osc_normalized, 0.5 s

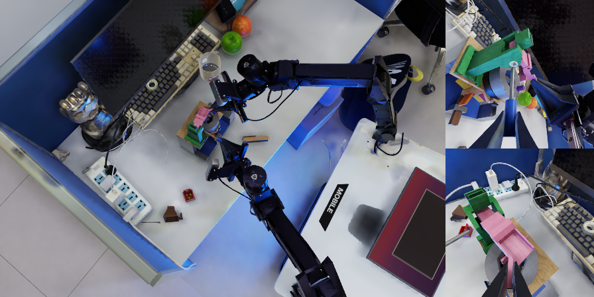R 511 -26 223, 54 67 -51, 78 -62 0, 5. L 432 53 220, 87 -44 -24, -1 -49 87, 11. Camera 269 337 1332, 14 -23 -96, -86 -50 0

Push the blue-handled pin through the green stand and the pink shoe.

[-0.049, 0.062, -0.006, 0.004, -0.001, -0.151, 1.00, 0.000, 0.000, 0.000, 0.000, 0.000, 0.000, 1.00]
